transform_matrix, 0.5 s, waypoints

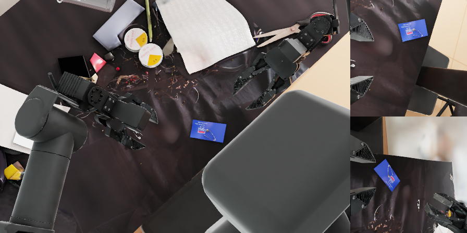R 212 -172 74, -6 83 -55, 100 5 -3, 45. L 283 68 69, -48 -24 -84, -44 90 0, 63. Camera 138 91 1028, 14 -11 -98, -60 -80 0
right matrix: -0.002 0.998 -0.062 0.212 0.554 0.053 0.831 -0.172 0.833 -0.032 -0.553 0.074; gripper: 0.045
left matrix: -0.755 -0.442 -0.484 0.283 -0.371 0.897 -0.240 0.068 0.541 -0.002 -0.841 0.069; gripper: 0.063

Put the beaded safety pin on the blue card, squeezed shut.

right matrix: -0.003 0.998 -0.063 0.212 0.553 0.054 0.831 -0.172 0.833 -0.032 -0.552 0.074
left matrix: -0.865 -0.004 -0.502 0.301 -0.005 1.000 0.000 0.087 0.502 0.002 -0.865 0.052; gripper: 0.066
